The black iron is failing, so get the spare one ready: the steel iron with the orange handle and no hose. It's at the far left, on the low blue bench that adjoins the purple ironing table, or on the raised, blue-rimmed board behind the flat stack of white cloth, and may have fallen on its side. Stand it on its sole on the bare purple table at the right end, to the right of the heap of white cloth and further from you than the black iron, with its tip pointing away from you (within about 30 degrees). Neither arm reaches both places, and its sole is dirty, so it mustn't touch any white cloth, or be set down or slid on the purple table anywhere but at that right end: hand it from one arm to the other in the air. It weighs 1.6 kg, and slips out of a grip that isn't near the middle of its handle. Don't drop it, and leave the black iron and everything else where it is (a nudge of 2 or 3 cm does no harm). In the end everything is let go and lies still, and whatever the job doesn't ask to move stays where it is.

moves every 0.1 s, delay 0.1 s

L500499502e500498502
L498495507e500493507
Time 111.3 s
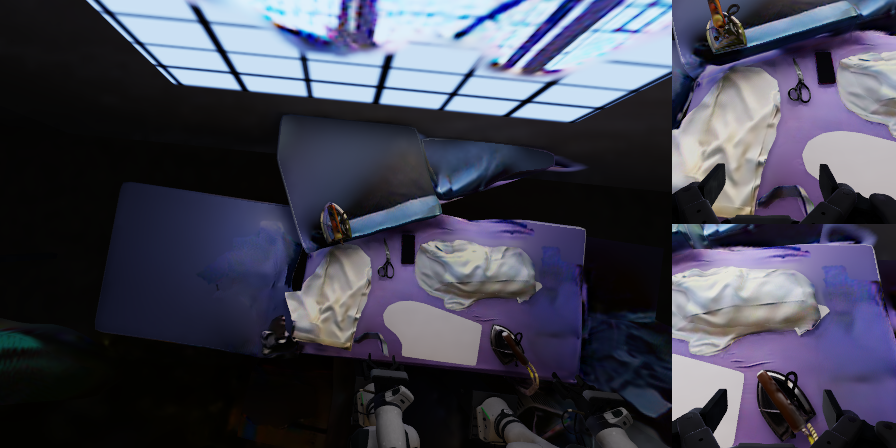C587 R725799121504588548599502489089e697749000 L544794140504587549600500491089e552748000

L496489515500498499500e500484515
L493484524500497499500e499475524
L490481531500497498500e499470532
L488480538500497498500e499467539
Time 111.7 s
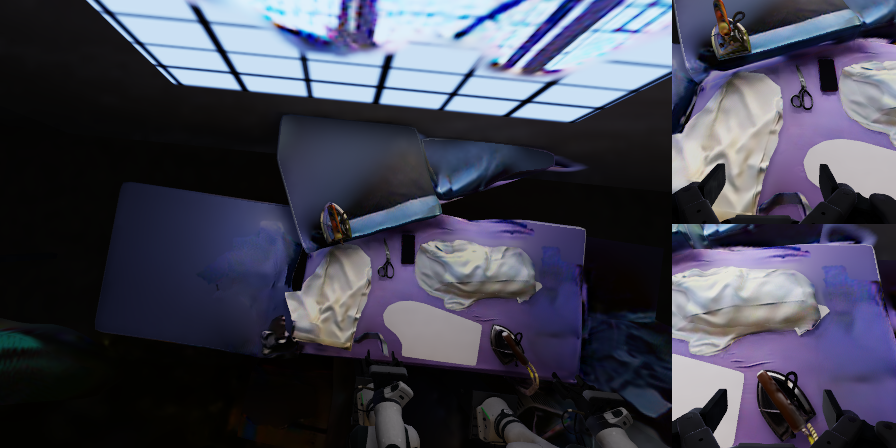C587 R725799121504588548599502489089e697749000 L542790147504587549600499494089e551742000

L485480545499496498500e498465547
L484482553499495499500e498465555
L481484560500495499500e497467562
L479489565500494499500e496472568
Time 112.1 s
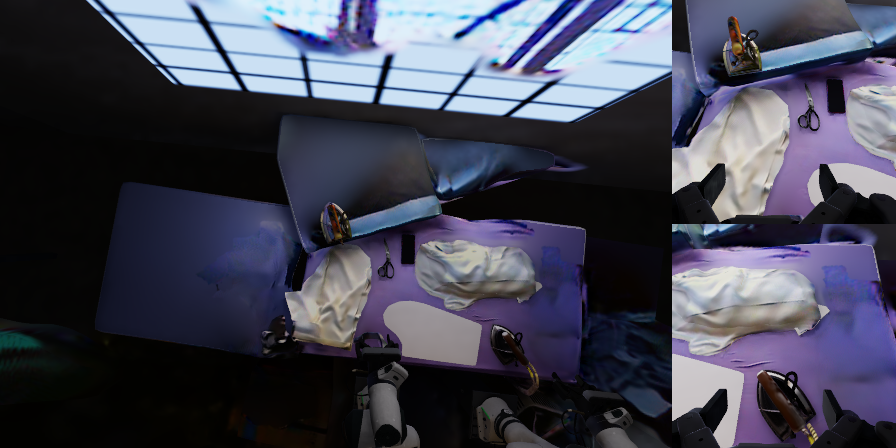C587 R725799121504588548599502489089e697749000 L536782166502587549600497500089e550729015

L476495569500494499500e495478573
L476502574499494499500e495484578
L474509576500494499500e494492580
L473516575500494500500e493500580
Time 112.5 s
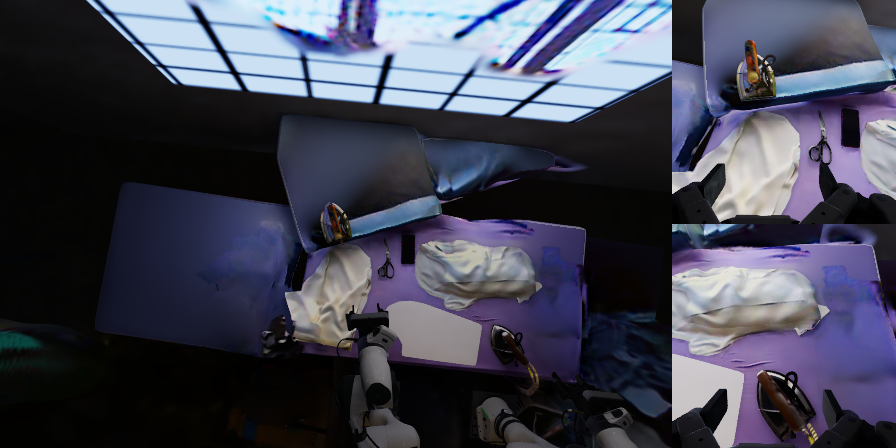C587 R725799121504588548599502489089e697749000 L527781190500587549600496508089e549721040

L474523572500495501500e493508577
L476529569500495501500e493515575
L476534566500495501500e493521571
L478538560500496501500e493526565
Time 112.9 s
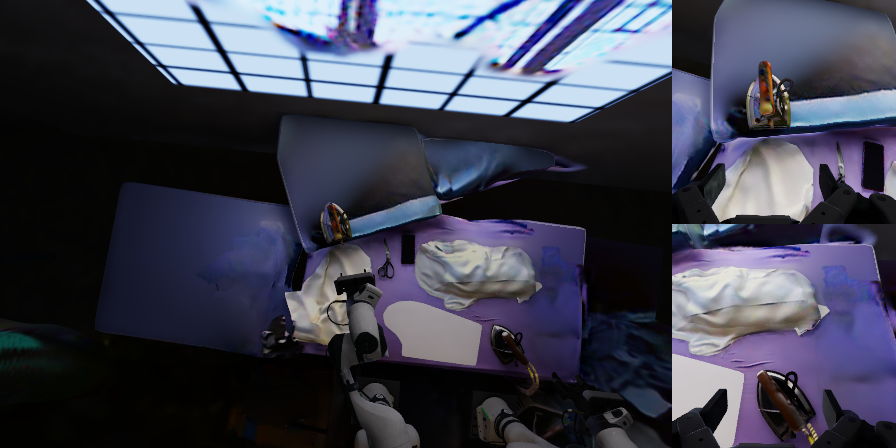C587 R725799121504588548599502489089e697749000 L515794223494588548599497517089e546724075

L480539554500497501500e494529559
L483539547500497501500e494531551
L484537539500497501500e494530543
L488533532e495528534
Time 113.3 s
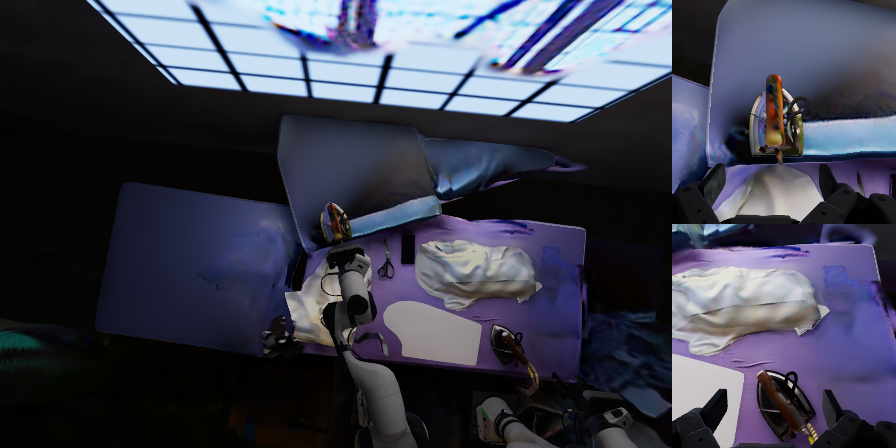C587 R725799121504588548599502489089e697749000 L507811244490588547598499522089e543736098

L490527525501499501500e496523526
L493520518e498517518
L497511510e499510510
L498502504e500504504
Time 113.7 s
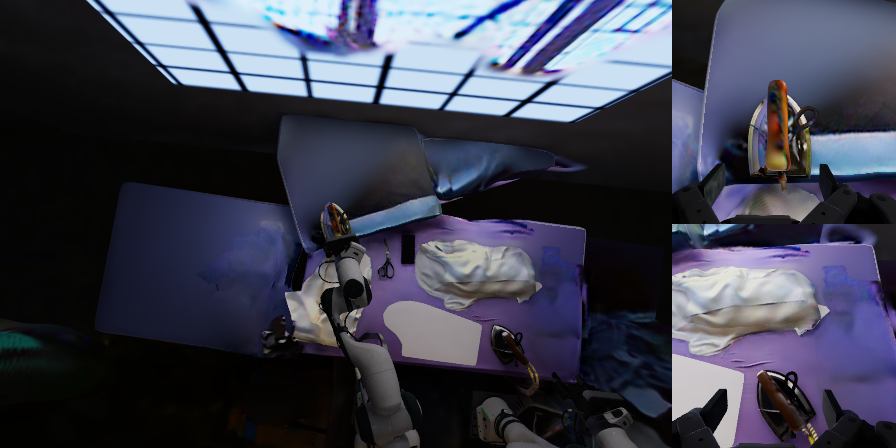C587 R725799121504588548599502489089e697749000 L503822253489587547597500523089e541745108

L500498501
hold
hold
hold
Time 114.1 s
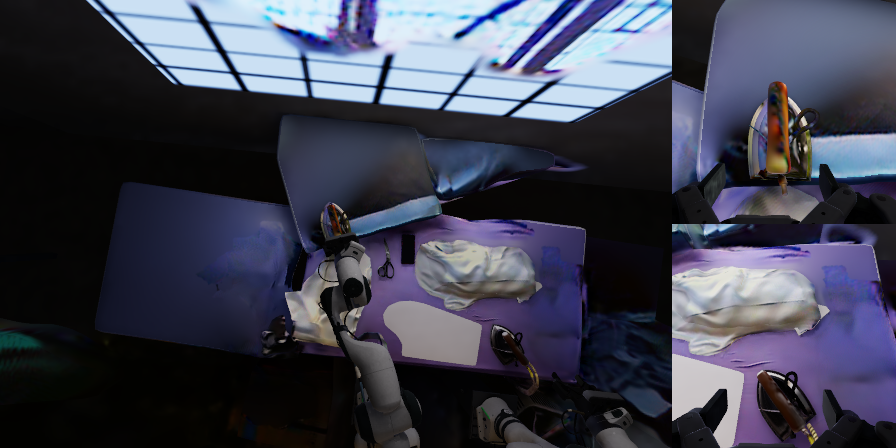C587 R725799121504588548599502489089e697749000 L503822253489587547597500523089e541745109

hold
hold
hold
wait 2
L499505503500499500473
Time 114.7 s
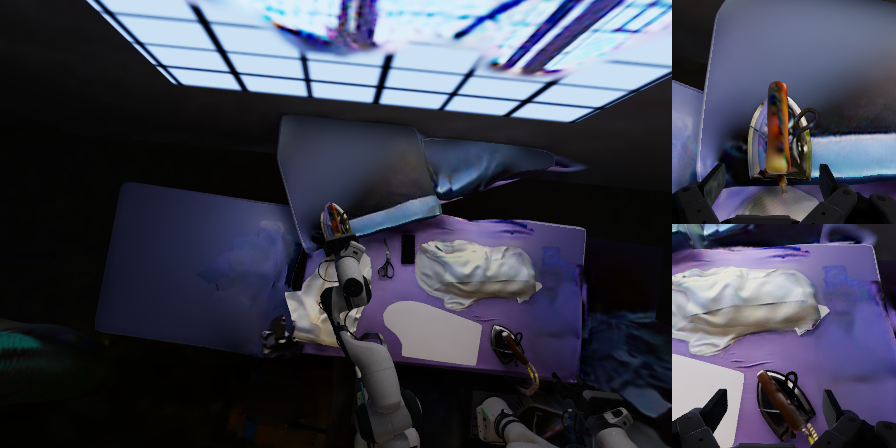C587 R725799121504588548599502489089e697749000 L503822253489587547597500523089e541746109

L498510506500499500473
L497518511500499500477
L496522515500499500486
L496524516
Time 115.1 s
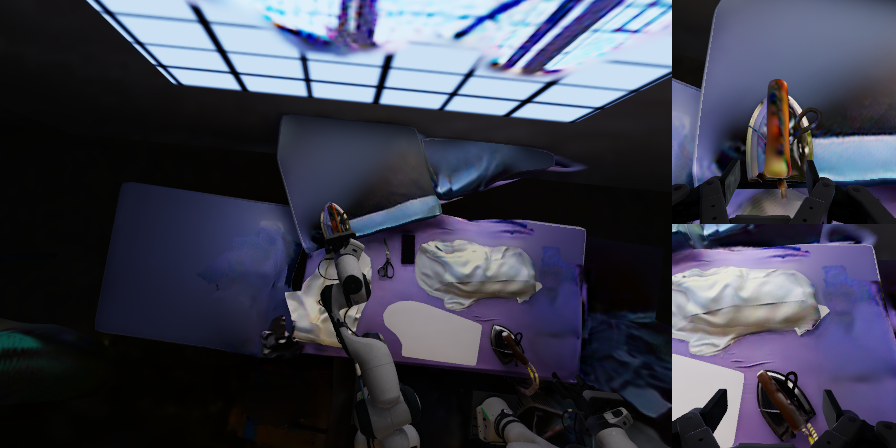C587 R725799121504588548599502489089e697749000 L503828255488588547597500524064e541749112

L495523516
L496522516
L496523516
L496523516501500501500
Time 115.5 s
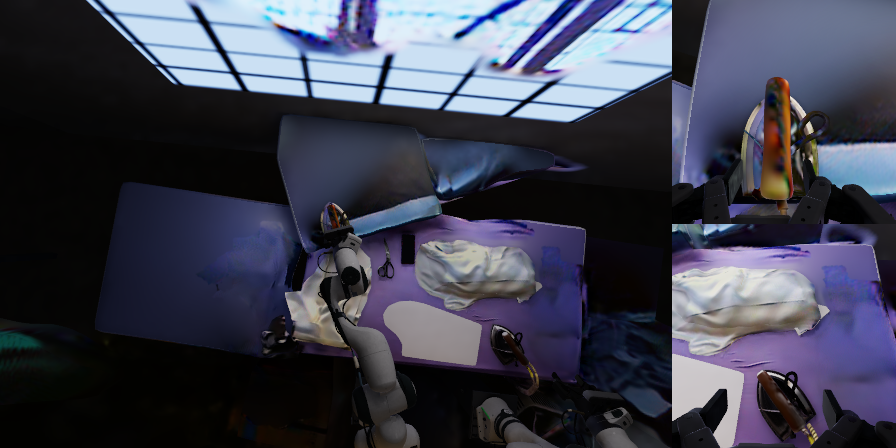C587 R725799121504588548599502489089e697749000 L501838261488588546597501524062e540757118

L496523516
L496521514
L495518513
L497511509
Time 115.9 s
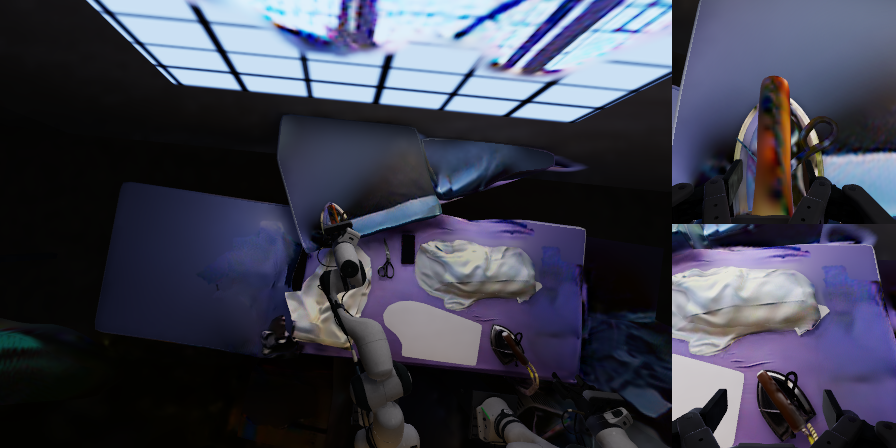C587 R725799121504588548599502489089e697749000 L500847266487587547597502524062e539766123

L498508508
L499508506
L498509506
L498509506
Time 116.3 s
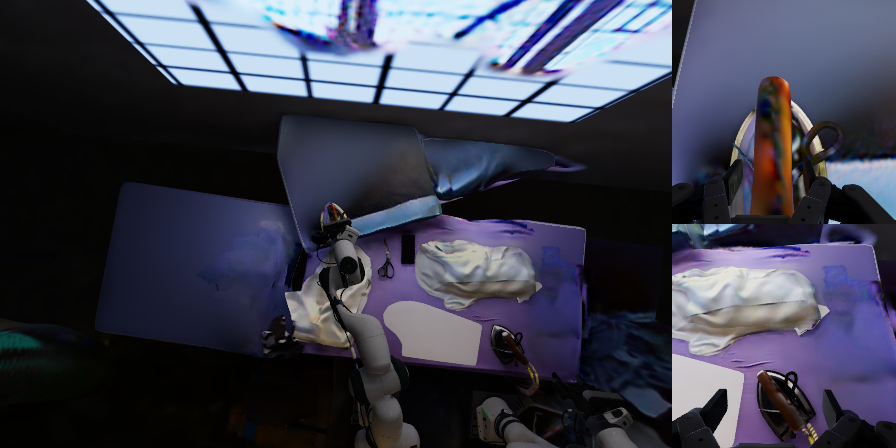C587 R725799121504588548599502489089e697749000 L499851269487588547597502524062e538771125

L498504505
L498504504
L499506504
L499507505
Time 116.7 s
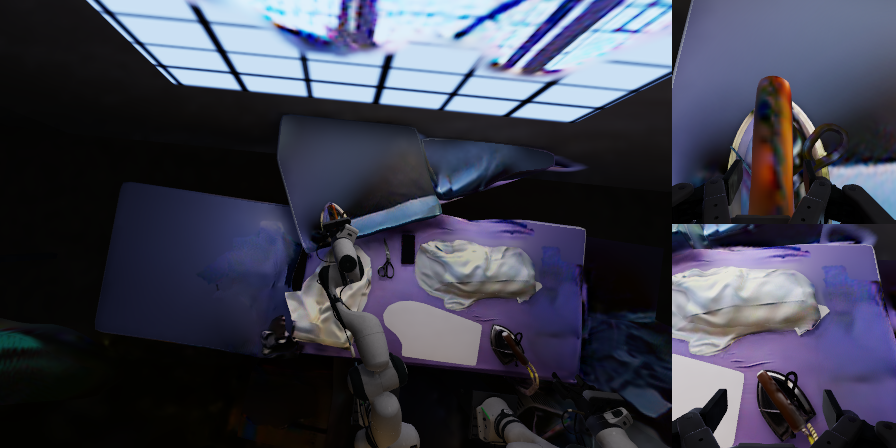C587 R725799121504588548599502489089e697749000 L499853270487587547597502524062e537774126

L499506504
L498502502
L499502501
L499502501
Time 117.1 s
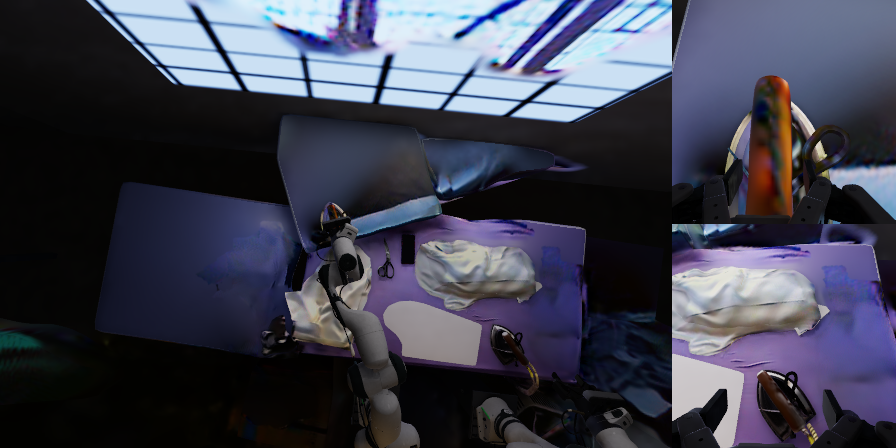C587 R725799121504588548599502489089e697749000 L499855271487587547597501524062e537776127

L499502501
L499502501
L499502501
L499502501
L499502500
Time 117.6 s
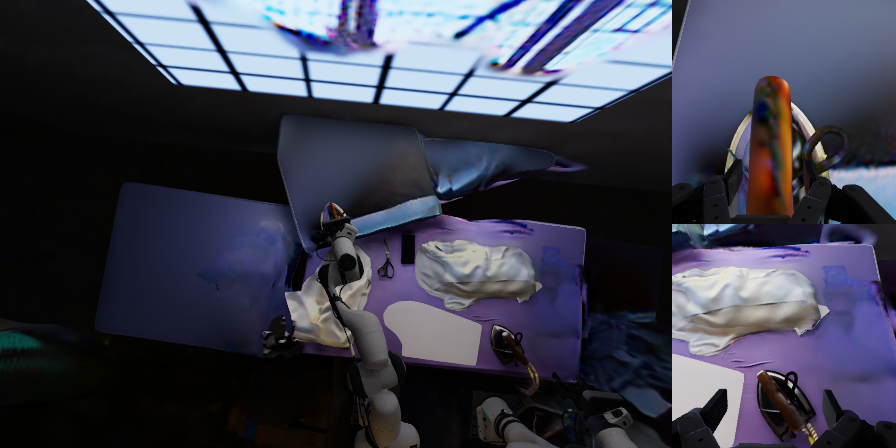C587 R725799121504588548599502489089e697749000 L499855271487587547597501524062e537777127

L499502500
L499502500
L499502500
L499502500
L499502499
L499503499500499500460
L499503500500499500460
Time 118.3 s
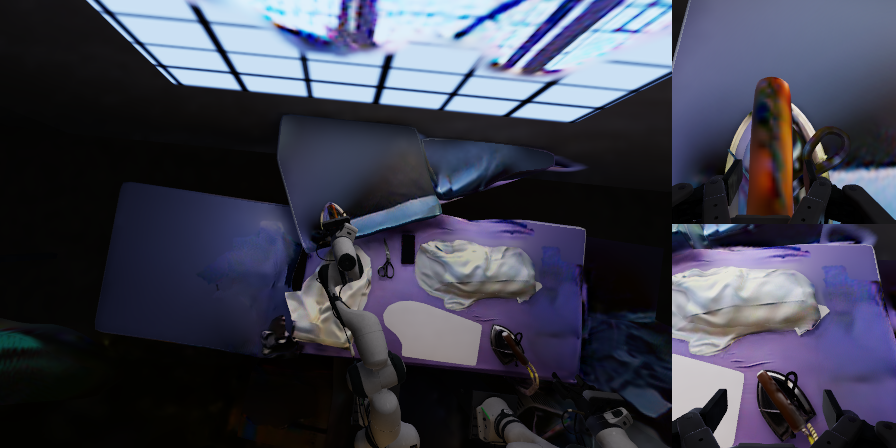C587 R725799121504588548599502489089e697749000 L499854271487587547597501525060e537777127

L499503499499500500460
L496504498499500501460
L500500500500500500460
L500500500500500500460
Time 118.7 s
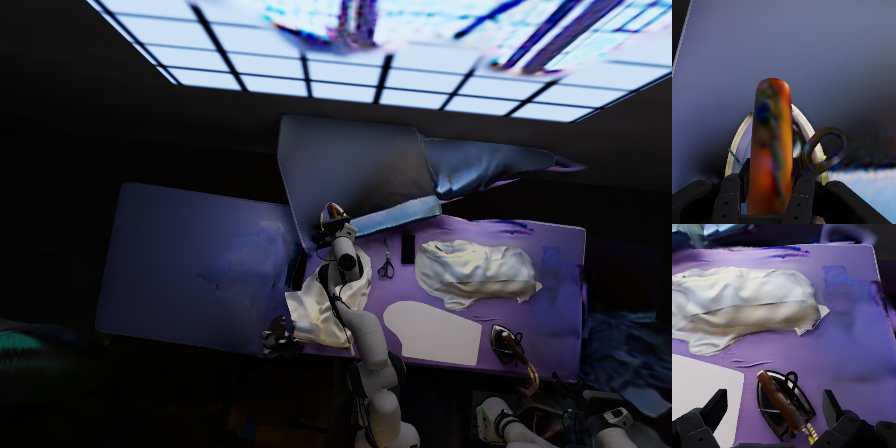C587 R725799121504588548599502489089e697749000 L499854271487587547597500525041e537777127

L500500500500500500460
hold
L500498500
L500495500
L501484499
L502474498
L505458493
L507444491
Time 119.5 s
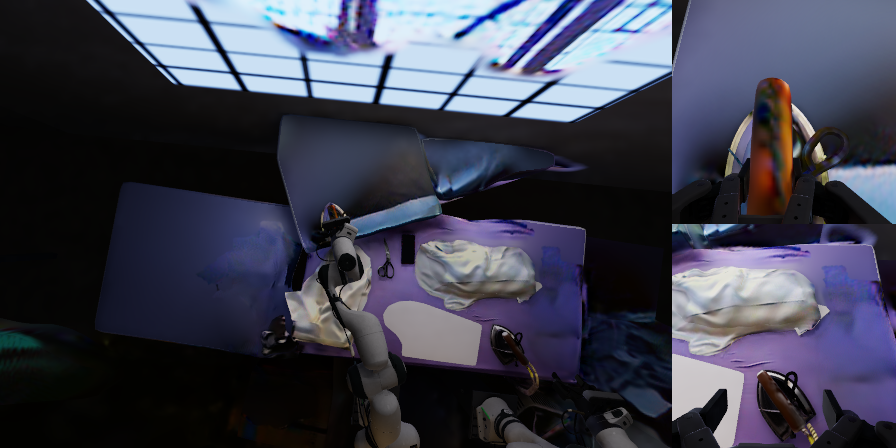C587 R725799121504588548599502489089e697749000 L499852270488588546597500525041e537774126

L509441486
L509447483
L507458487
L506463490
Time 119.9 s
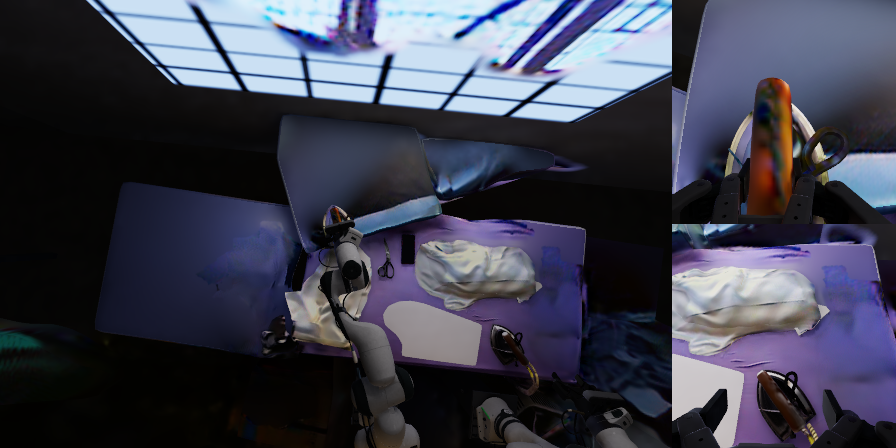C587 R725799121504588548599502489089e697749000 L503834265488588546597500525041e540761120

L502475496
L500483499
L499488502
L499486503
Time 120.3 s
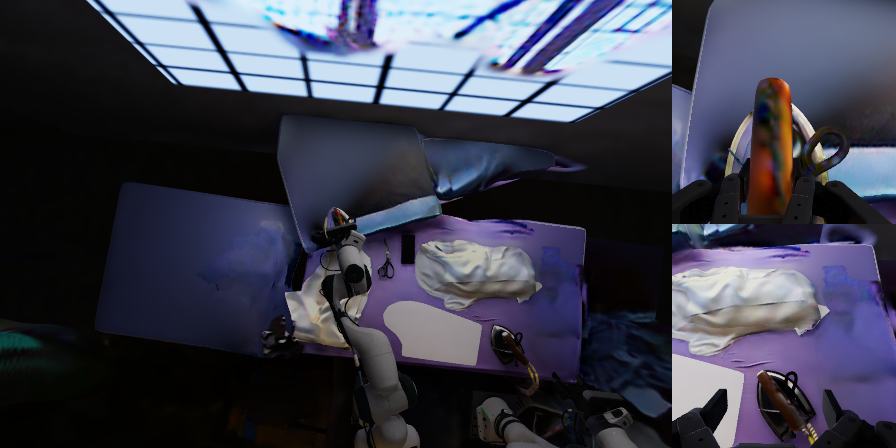C587 R725799121504588548599502489089e697749000 L504830262488588546597500525041e541756118

L499483503503500501490
L499487501
L500497499
hold
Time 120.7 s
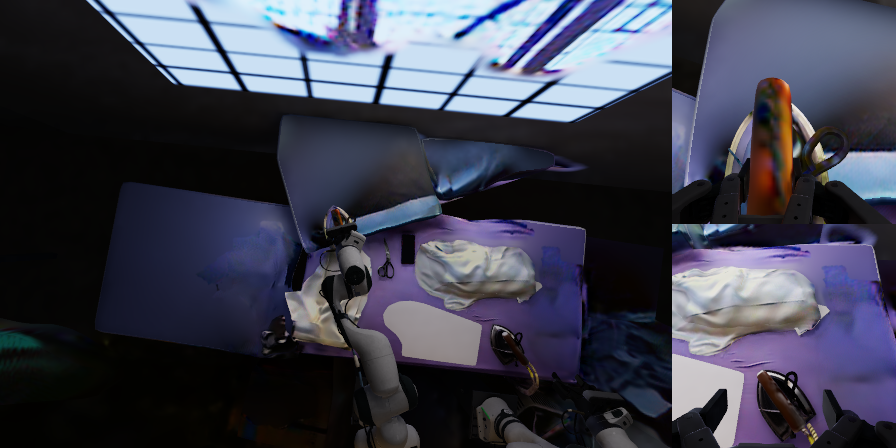C587 R725799121504588548599502489089e697749000 L504827263487587547597501525041e541755117

L500498502
L499495502
L499498500
hold
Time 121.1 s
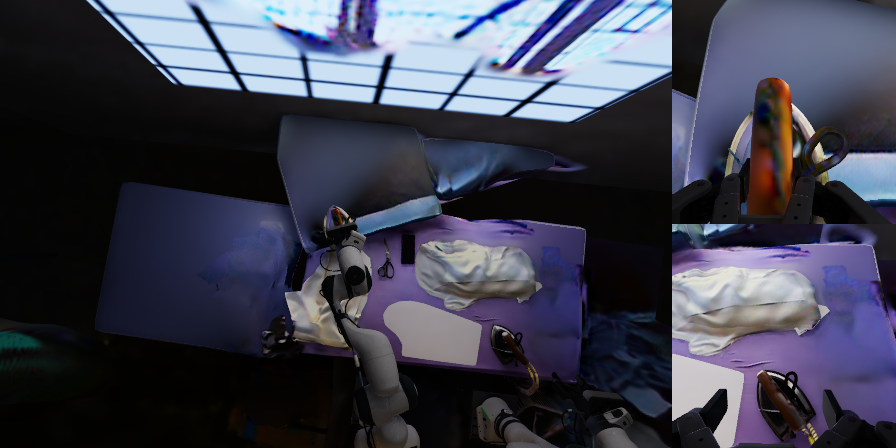C587 R725799121504588548599502489089e697749000 L504826263487587548597501525041e541755117

hold
hold
hold
hold
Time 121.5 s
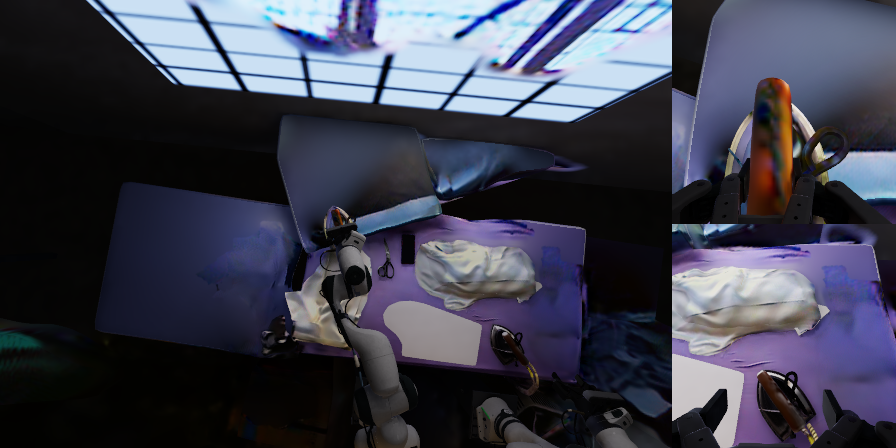C587 R725799121504588548599502489089e697749000 L504827263487587548597501525041e541755117

hold
hold
R500500500500500500471 L506500496500502500490
R500500500500500500471 L512501492500504500490
R500500500500500500473 L521502484500506500490
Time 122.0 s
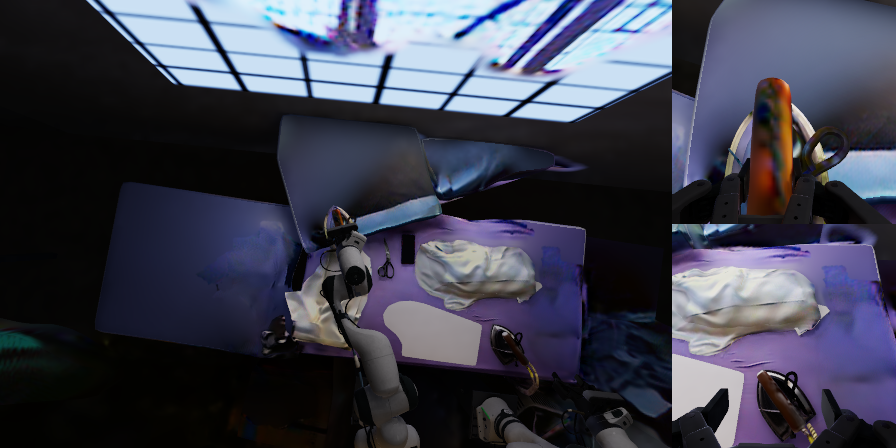C587 R725799121504588548599502489082e697749000 L505827262488587548597501523041e542754116

R500500500500500500484 L525502480500508500490
R496501502499501501493 L528502477501509500490
R492501505498503501500 L528502476501510500490
R490501506498503501500 L525502479501509500490
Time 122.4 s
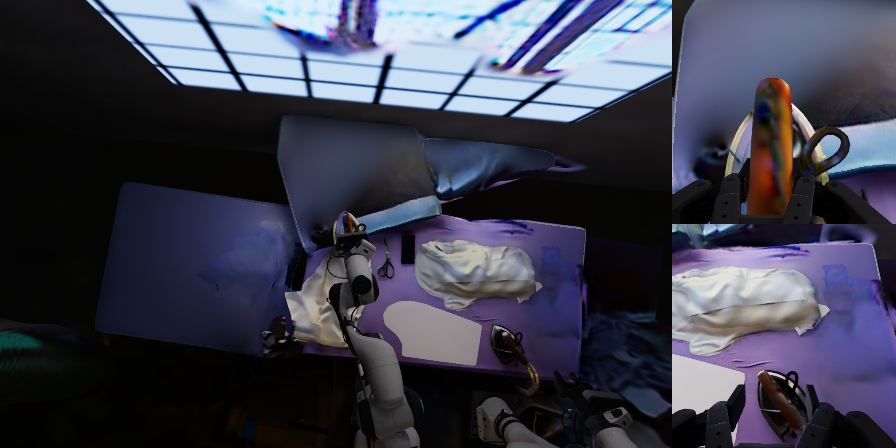C587 R724799121504588547599502488061e697748000 L516827255493587549599501511041e544746110

R488501508498504501500 L526502479500508499490
R487502509498505503500 L527501479501509499490
R484503511497506503500 L529501477501510499490
R490501509498504502500 L519501483501506500490
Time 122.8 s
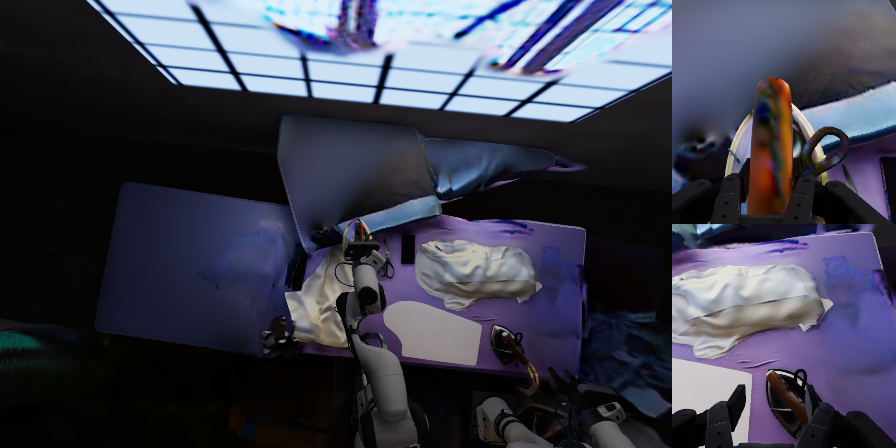C587 R719800124504590544598505481060e697744000 L527828247500586550600501498041e545739103

R486501510497505502500 L518501485500506500490
R481502512496507503500 L522501483501508500490
R474504516495508503500 L531501476500509499490
R484502512497506502500 L521500482501506499490
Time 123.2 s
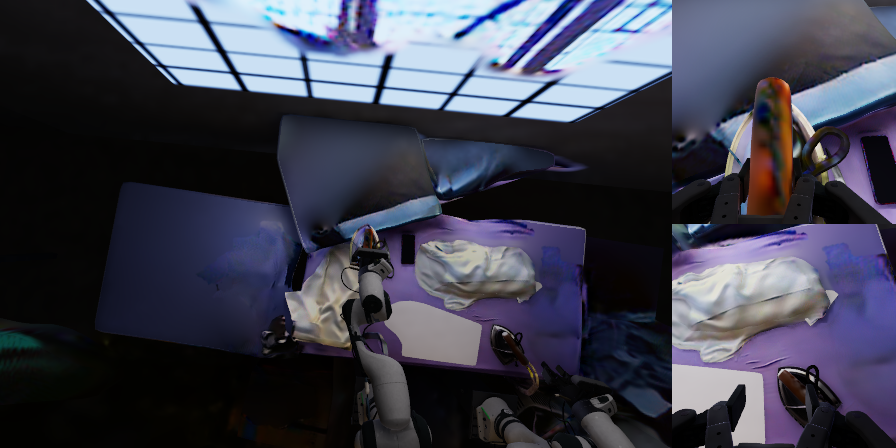C587 R712802128504592539596507473060e697738000 L536829240506586550599502487041e546735097

R484502511497506503500 L518500485501506499490
R479503513496509504500 L520501485501508500490
R471505518494510504500 L531503476500509499490
R481502513496506502500 L524500483500506499490
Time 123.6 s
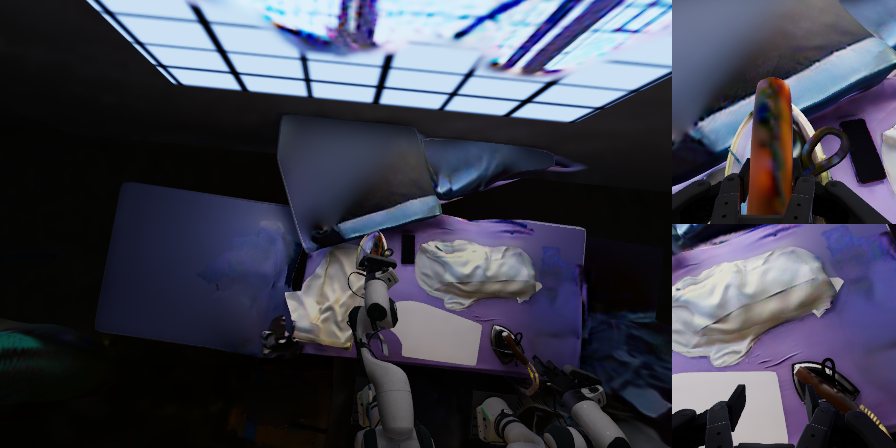C587 R704803133504594533592510461060e696733000 L545830233511586550597502476041e546731092

R485501511496506502500 L518498485501506499490
R480502512495509504500 L518500484501508500490
R470505519494510504500 L530502476500509499490
R482503514496506503500 L525500482500506498490
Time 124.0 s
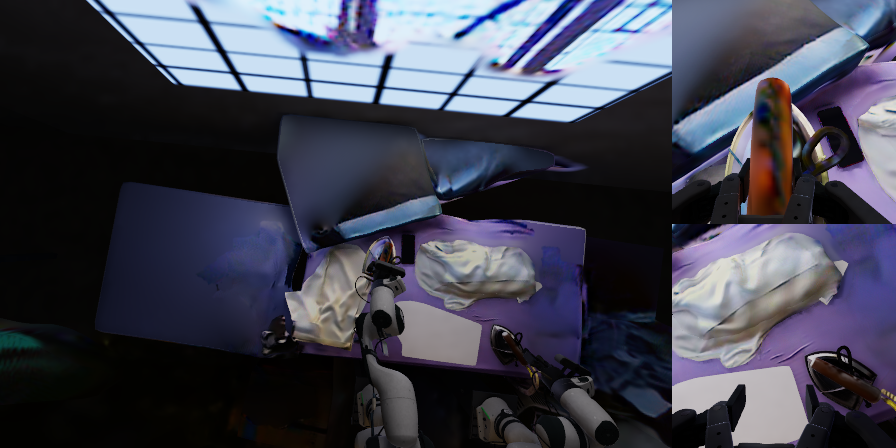C587 R695805139503596526586511451060e695728000 L555830226517586549594502465041e548729087

R485502511497506503500 L520499486501506499490
R479502511496508504500 L519500485501508500490
R470505518494509504500 L530502477500509499490
R481503514496506502500 L524500482500506498490
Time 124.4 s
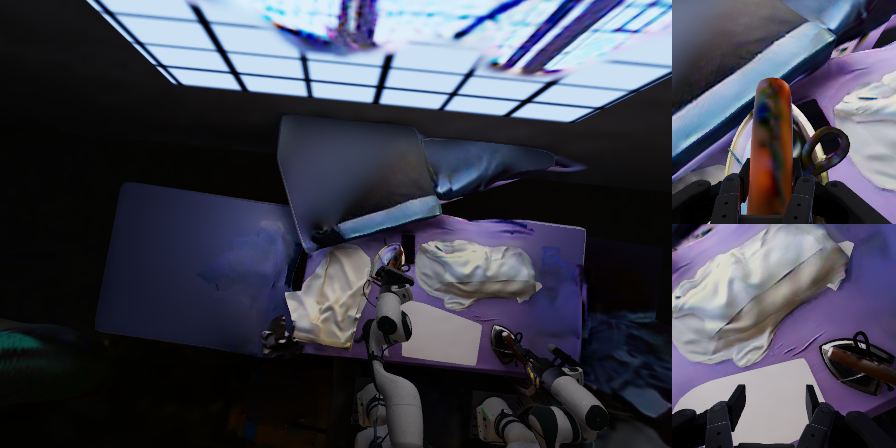C587 R686806144501598521580512441060e694724010 L564831219522585547589502455041e550727083

R485501512496507502500 L519498485500506498490
R480502511496509503500 L520499484501508499490
R470505518494509504500 L531501476500509499490
R482504515496506503500 L525500482500506499490
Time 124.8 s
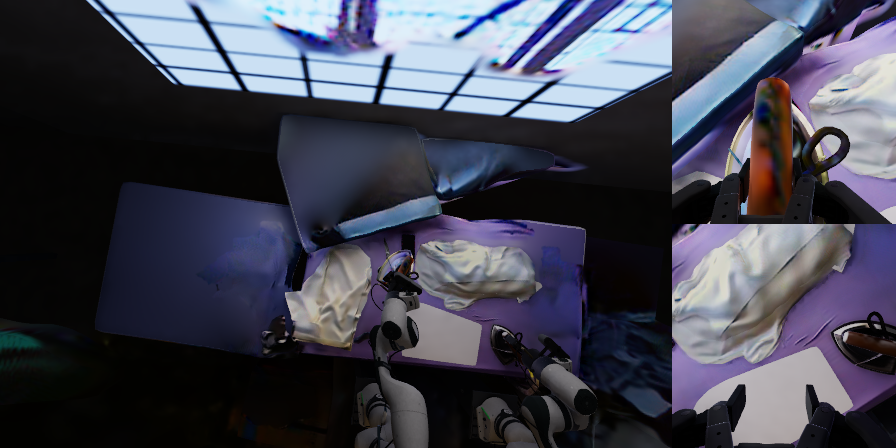C587 R678808149499599515572511431060e694722021 L574831212529585545583501445041e551725079

R484501512496506503500 L519499485500506499490
R479501512496509504500 L520500485501507499490
R470504517494510504500 L531501477500509498490
R482504514496506503500 L525499482500506498490
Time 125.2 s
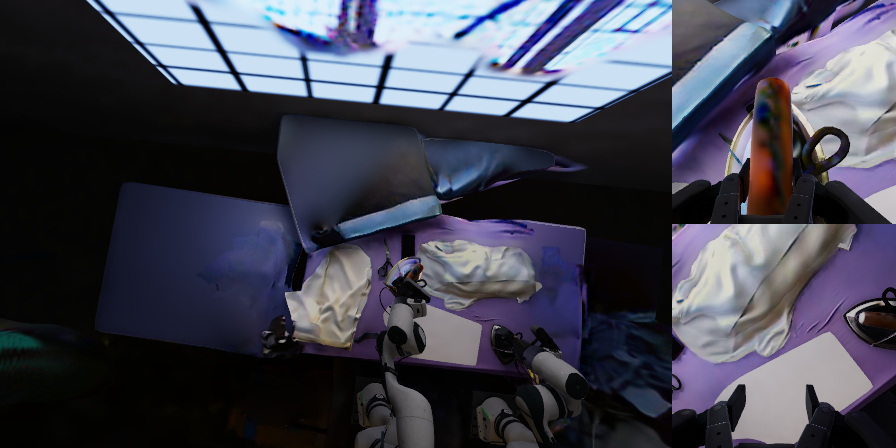C587 R669809155495599509563510423060e694721031 L583832205533584542577501436041e553724075

R484502512496506502500 L520498485500506499490
R480502512496509503500 L519499484500508500490
R470504517494509504500 L531501476499509498490
R482504514496506503500 L524499482499506498490
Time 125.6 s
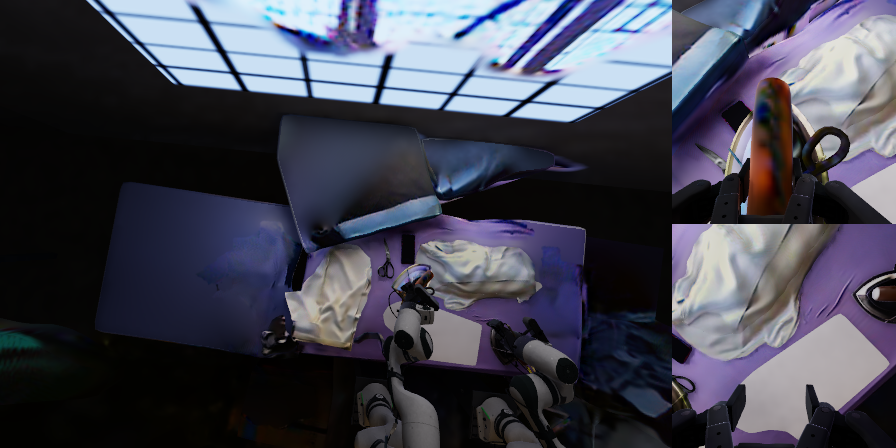C587 R660811160491600503553508416060e695721042 L593833198538584538569501428041e555723072

R486501511496506502500 L520498486500506499490
R481501511496507503500 L520499484501508499490
R474504515495508504500 L531500476500509498490
R484504512497505503500 L524499482500505498490
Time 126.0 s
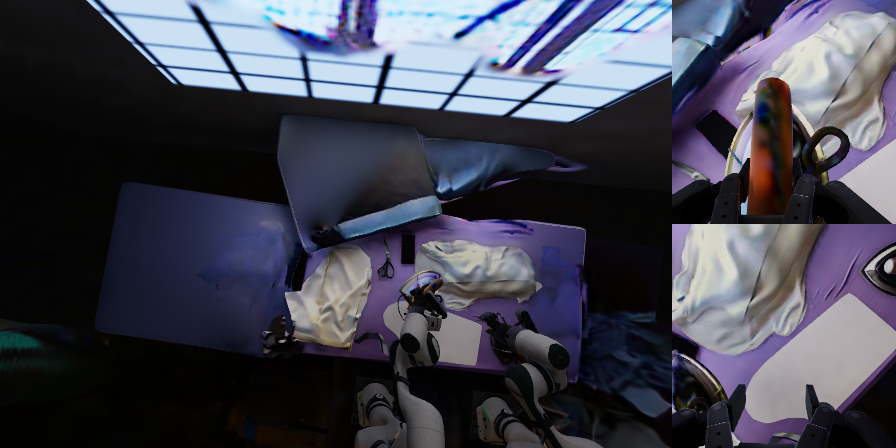C587 R652812165486599499544505410060e696722052 L603833191543584534560502420041e557722069

R489501508498504501500 L520499485500506499490
R487499506497505501500 L521499485500508499490
R483502509496506502500 L531500477499509498490
R491503509498503502500 L524498482499506498490
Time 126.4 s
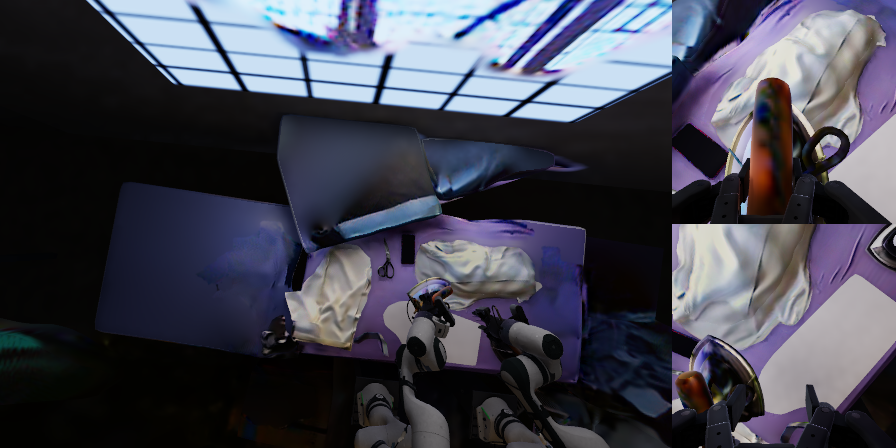C587 R646813169483598496537502407060e696724059 L612834184546584529551502414041e558722066

R494501506499502501500 L519498485500505499490
R493499504499503501500 L519500485500507499490
R491501505498503501500 L527500480499508498490
R495501504 L520499485499505498490
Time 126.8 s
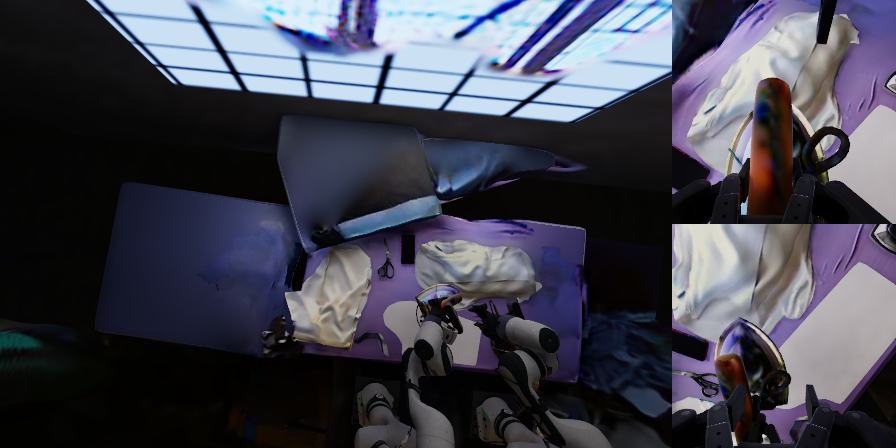C587 R643814171481598495533501406060e696726063 L619834178549583526543502410041e559722064

R498500501 L512497491500503499490
L509498492500503499490
L514499489499504499490
L513499490499503499490
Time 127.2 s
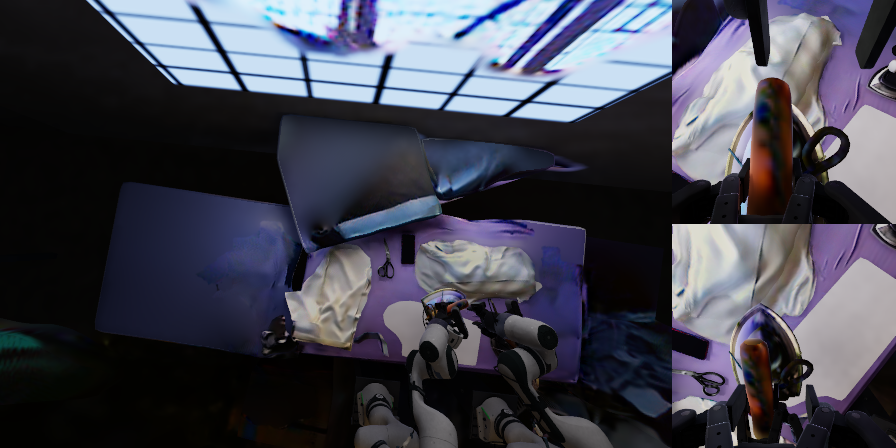C587 R642814172480598494532500405060e696726065 L627835173551583522536502407041e560722063

L508498494500502499490
L506498496
L507498495499501499490
L509498494499502499490
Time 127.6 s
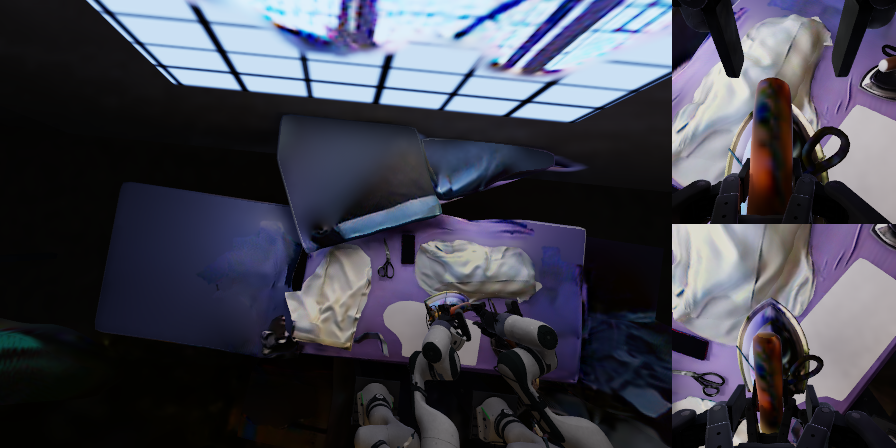C587 R642814172481598494532500405060e696726065 L630835171552583520533502406041e560722063

L508498494
L507498495499502499490
L505498497
L503497498
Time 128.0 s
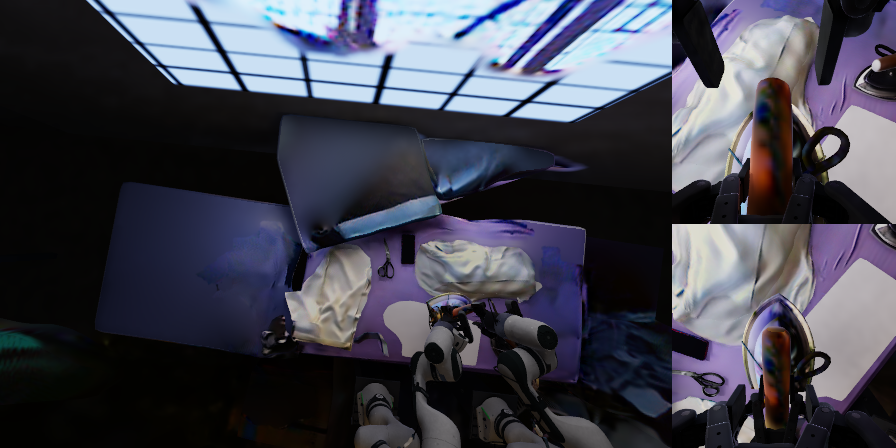C587 R642814172481598494532500405060e696726065 L632835169552583519531502405041e561722063

L502497500
L502498499
L501498499
L501498499
L501498499
L501498500
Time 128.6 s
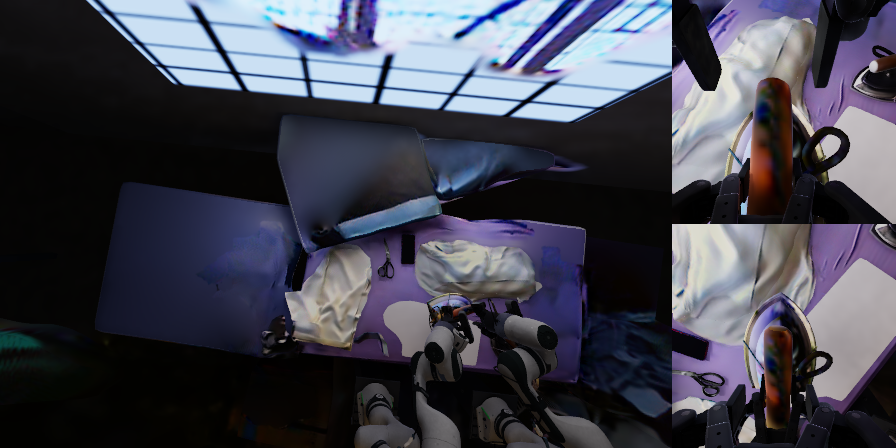C587 R642814172481598494532500405060e696726065 L632835169553583518530501405041e561722063

hold
hold
hold
R499506500
R498512500499500501500
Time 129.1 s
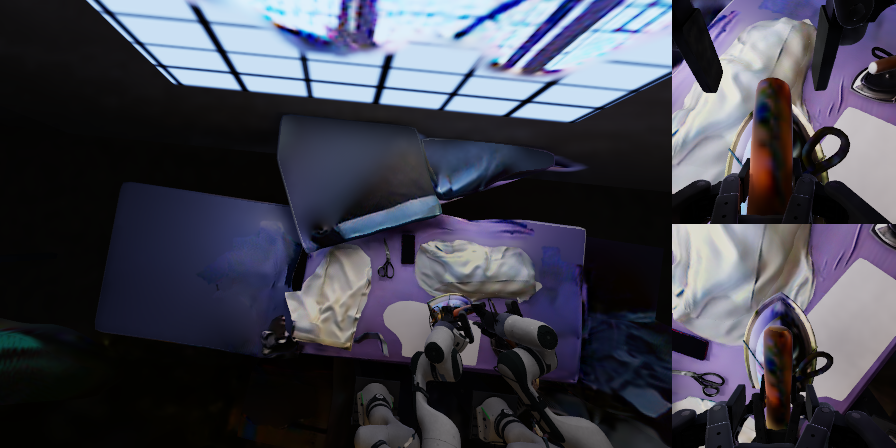C587 R642814172481598493532500405060e696727065 L633834168553583518530501405041e561722063

R496522501
R494527502498501502500
R493527501
R494522500
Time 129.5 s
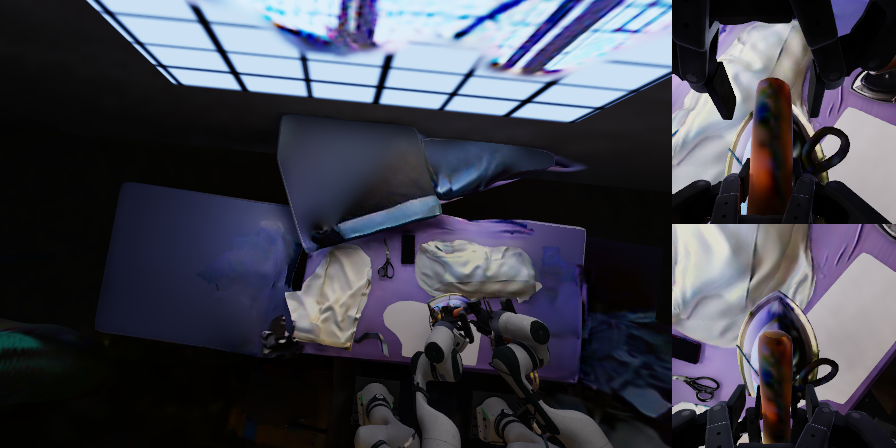C587 R641823171480598491532498405060e696728067 L633834168553583518530501405041e561722063

R496514500
R497512500
R497511501
R497512501
